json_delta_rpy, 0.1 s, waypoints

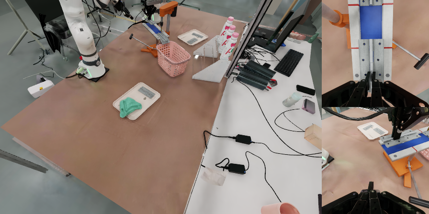R 3 46 226, 58 39 -71, 56 -83 0, 0. L 173 69 254, 0 0 -100, -56 -83 0, 7. Camera 845 -1154 858, -22 54 -81, 90 44 5

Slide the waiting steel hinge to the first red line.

{"right": {"position": {"x": -0.6, "y": 1.3, "z": 0.1}, "rotation": {"roll": 0.1, "pitch": -0.2, "yaw": -0.1}}, "left": {"position": {"x": 0.2, "y": 0.1, "z": 0.0}, "rotation": {"roll": 0.1, "pitch": 0.0, "yaw": 0.0}, "grip": 0.00}}
